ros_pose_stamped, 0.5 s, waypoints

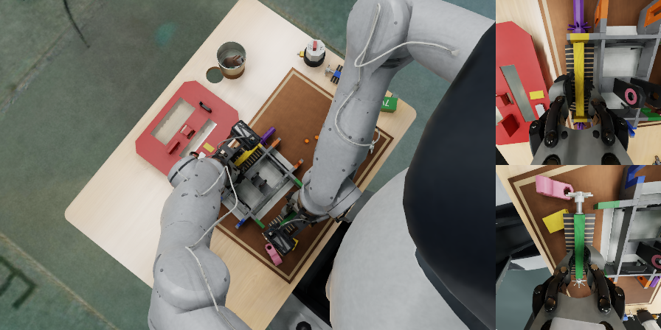R 167 -10 57, 5 26 -96, 98 -19 0, 16. L 360 -34 43, -6 -47 -88, -99 13 0, 17. Camera 224 105 1109, 10 -14 -98, -80 -60 0
right_pose: {position: {x: 0.1672, y: -0.0105, z: 0.0572}, orientation: {x: -0.764, y: -0.631, z: -0.104, w: 0.085}}
right_gripper: {position: 0.0158}
left_pose: {position: {x: 0.3603, y: -0.0338, z: 0.0425}, orientation: {x: 0.642, y: -0.728, z: 0.160, w: 0.182}}
left_gripper: {position: 0.0165}

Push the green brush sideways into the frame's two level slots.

right_pose: {position: {x: 0.1744, y: -0.0101, z: 0.0532}, orientation: {x: -0.759, y: -0.637, z: -0.112, w: 0.071}}
right_gripper: {position: 0.0000}
left_pose: {position: {x: 0.3611, y: -0.0337, z: 0.0427}, orientation: {x: 0.642, y: -0.730, z: 0.155, w: 0.178}}
left_gripper: {position: 0.0000}
